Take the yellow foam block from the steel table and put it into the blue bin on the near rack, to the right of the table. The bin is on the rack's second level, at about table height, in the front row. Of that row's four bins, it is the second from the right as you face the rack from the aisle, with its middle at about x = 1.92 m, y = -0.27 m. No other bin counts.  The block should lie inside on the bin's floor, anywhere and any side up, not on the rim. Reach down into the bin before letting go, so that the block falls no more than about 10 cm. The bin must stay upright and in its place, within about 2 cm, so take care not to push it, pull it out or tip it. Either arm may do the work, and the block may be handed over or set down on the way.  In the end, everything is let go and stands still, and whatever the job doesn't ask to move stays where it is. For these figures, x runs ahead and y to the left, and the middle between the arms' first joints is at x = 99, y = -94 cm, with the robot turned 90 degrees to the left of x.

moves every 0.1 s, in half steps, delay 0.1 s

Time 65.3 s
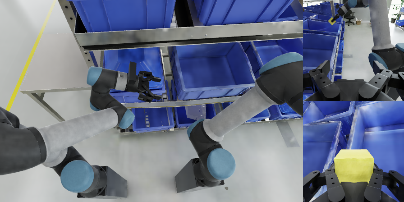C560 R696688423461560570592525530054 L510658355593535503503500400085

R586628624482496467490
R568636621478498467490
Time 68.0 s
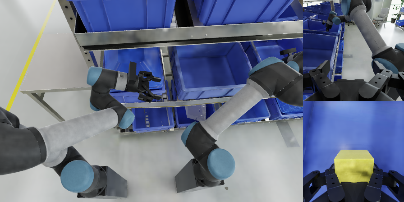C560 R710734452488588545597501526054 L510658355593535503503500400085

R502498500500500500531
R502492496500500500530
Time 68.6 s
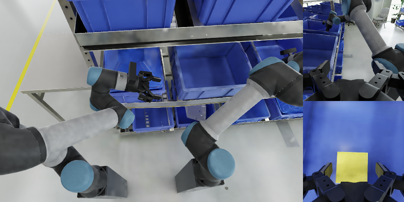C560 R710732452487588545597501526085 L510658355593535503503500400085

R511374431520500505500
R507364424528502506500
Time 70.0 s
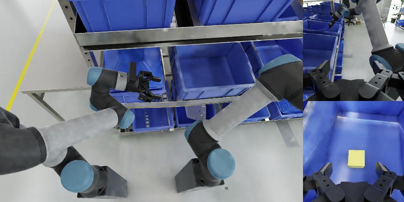C560 R711706436482574564597501526085 L510658355593535503503500400085

R502488496
R502488496
R502488496
R502488496
R500492496
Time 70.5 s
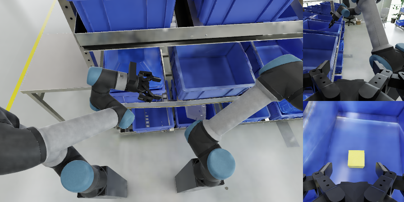C560 R711705436482574565597500526085 L510658355593535503503500400085

R500496498
R498498498
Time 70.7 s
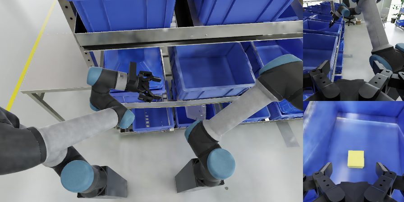C560 R711704436483574565597500526085 L510658355593535503503500400085

hold
hold
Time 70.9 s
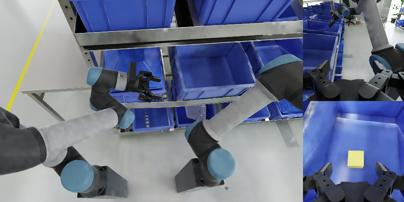C560 R711704436483574565597500526085 L510658355593535503503500400085

R498504500
R498504500
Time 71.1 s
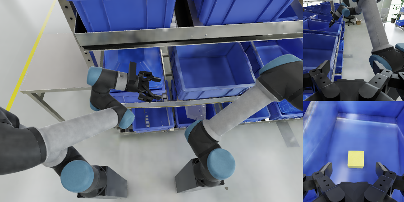C560 R711704436483574565597500526085 L510658355593535503503500400085

R498504500
R500504500
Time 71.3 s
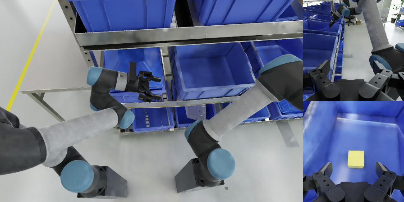C560 R711704435483574565597500526085 L510658355593535503503500400085

hold
hold
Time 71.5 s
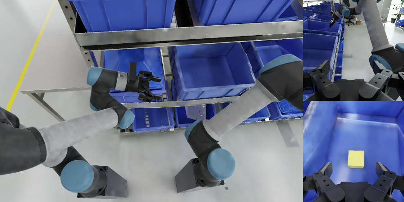C560 R711704435482574565597500526085 L510658355593535503503500400085

hold
hold
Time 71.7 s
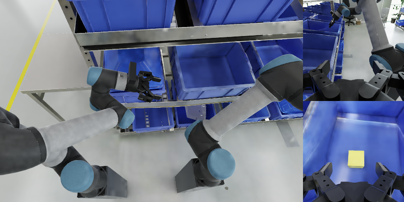C560 R711704435482574565597500526085 L510658355593535503503500400085

hold
hold
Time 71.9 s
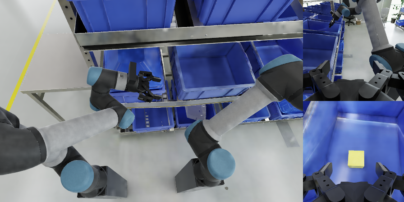C560 R711704435482574565597500526085 L510658355593535503503500400085

hold
hold
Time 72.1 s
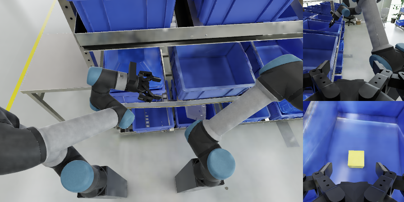C560 R711704435482574565597500526085 L510658355593535503503500400085

done
